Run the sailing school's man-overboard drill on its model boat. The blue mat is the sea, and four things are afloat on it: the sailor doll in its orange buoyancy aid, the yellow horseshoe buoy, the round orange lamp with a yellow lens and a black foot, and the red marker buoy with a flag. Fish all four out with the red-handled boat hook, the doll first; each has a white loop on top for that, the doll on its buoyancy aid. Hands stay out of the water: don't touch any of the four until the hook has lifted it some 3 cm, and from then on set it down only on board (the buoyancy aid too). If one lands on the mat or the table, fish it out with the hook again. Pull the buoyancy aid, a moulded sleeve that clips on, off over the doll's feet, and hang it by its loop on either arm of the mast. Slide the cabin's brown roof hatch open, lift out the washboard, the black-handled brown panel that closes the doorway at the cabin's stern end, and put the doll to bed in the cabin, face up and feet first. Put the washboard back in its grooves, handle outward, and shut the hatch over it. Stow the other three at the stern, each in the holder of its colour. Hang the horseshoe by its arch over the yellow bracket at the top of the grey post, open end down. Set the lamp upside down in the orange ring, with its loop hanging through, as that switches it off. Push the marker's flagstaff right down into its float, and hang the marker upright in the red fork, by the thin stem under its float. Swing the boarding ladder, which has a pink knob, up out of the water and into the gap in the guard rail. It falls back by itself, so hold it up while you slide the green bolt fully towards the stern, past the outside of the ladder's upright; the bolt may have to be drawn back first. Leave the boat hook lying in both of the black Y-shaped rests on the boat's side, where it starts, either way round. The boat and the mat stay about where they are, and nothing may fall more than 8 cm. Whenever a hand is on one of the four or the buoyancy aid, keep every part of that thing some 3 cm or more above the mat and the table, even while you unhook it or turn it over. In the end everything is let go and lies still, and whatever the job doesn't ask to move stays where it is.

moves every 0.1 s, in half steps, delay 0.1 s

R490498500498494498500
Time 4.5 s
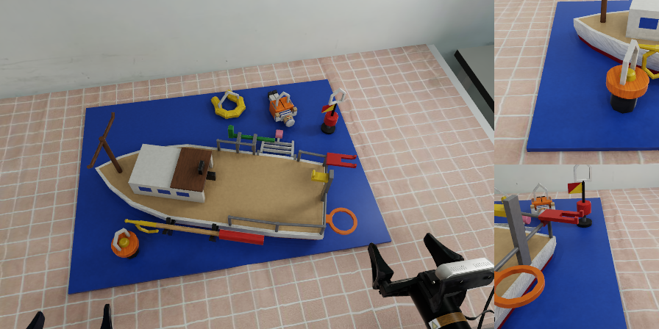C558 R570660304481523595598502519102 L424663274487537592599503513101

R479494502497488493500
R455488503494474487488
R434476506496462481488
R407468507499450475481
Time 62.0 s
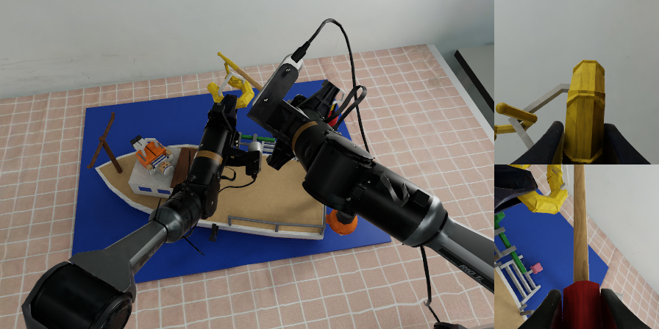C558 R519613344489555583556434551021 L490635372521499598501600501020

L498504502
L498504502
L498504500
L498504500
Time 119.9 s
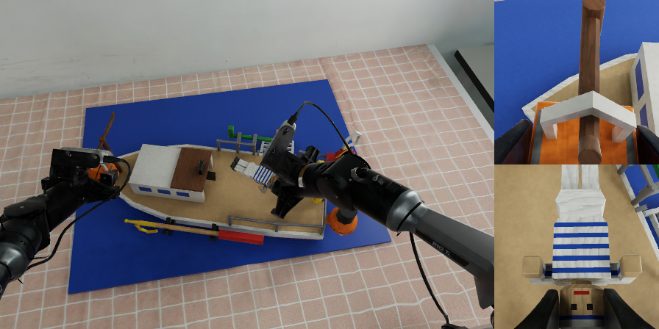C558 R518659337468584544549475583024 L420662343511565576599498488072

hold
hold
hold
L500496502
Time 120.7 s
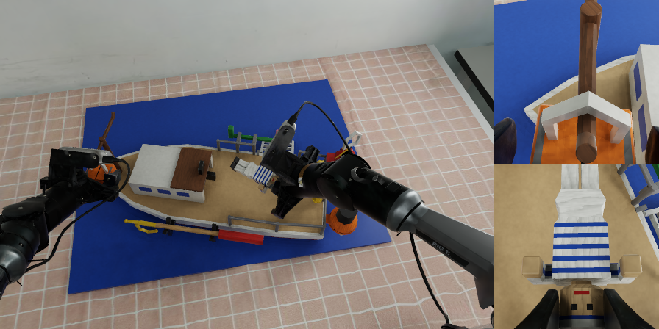C558 R518659337468584544549475583024 L420659341510564576599499487075

L497474432
L504474425494502497500
L532482431489506494491
L555492437483508493491
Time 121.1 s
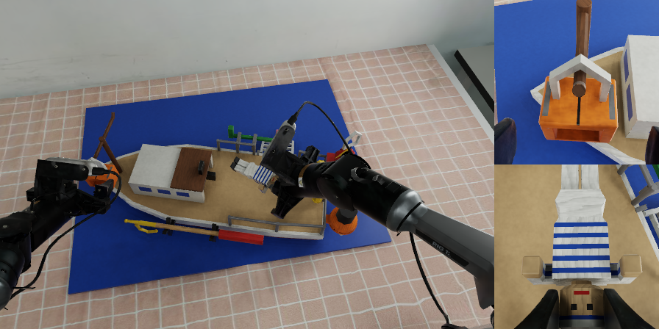C558 R518659337468584544549475583024 L421653331511564576599499486071

L582504455475510491484
L606514467471514492488
L613516485471514494482
L612510499474510499488
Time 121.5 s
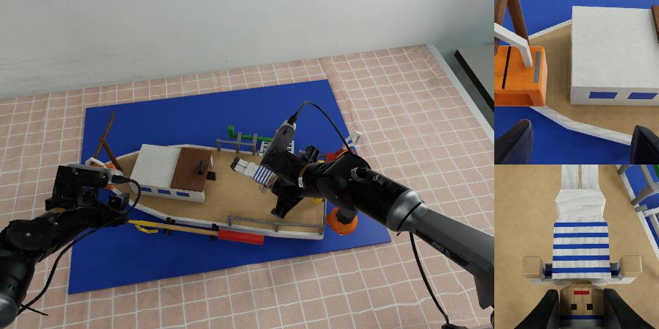C558 R518659337468584544549475583024 L439654325520574564597492478047

L606508520479504504485
L602512532480500506490
L598512549486494510491
L596510561492490511500
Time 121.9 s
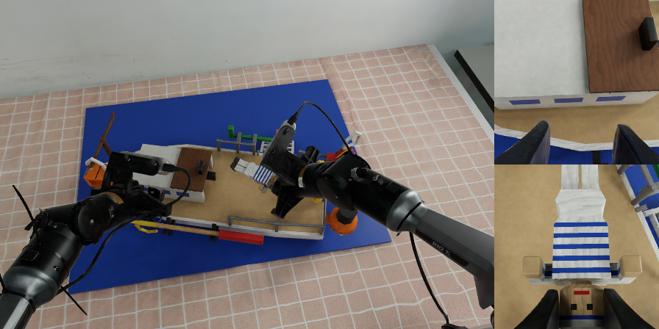C558 R518659337468584544549475583024 L455654330519580556597493477034

L587508568498486510500
L576506570502484509500
L554506557503484505500
L536506546503486505500
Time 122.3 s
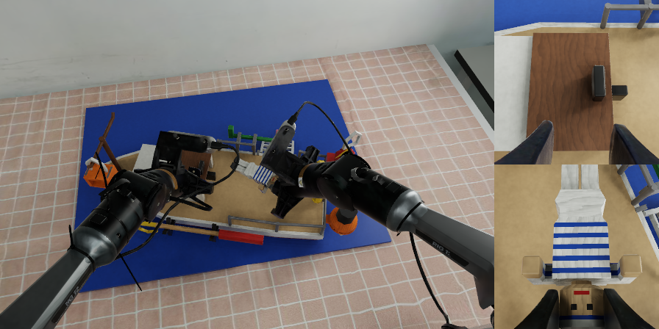C558 R518659337468584544549475583024 L469654340512581558599498483032

L515506527502492502500
L506504513
L501504506
L499504504
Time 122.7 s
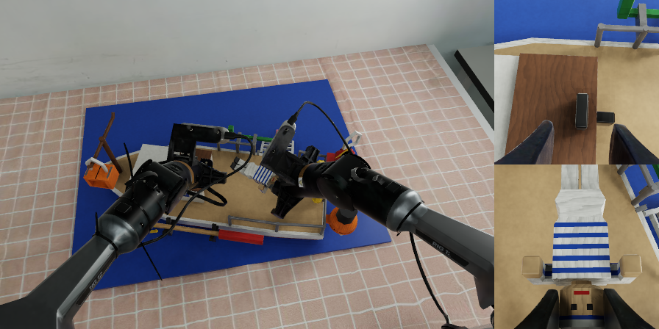C558 R518659337468584544549475583024 L471655343509580559599498487032

L499504504
L499506504
L499504504
L499504504
hold
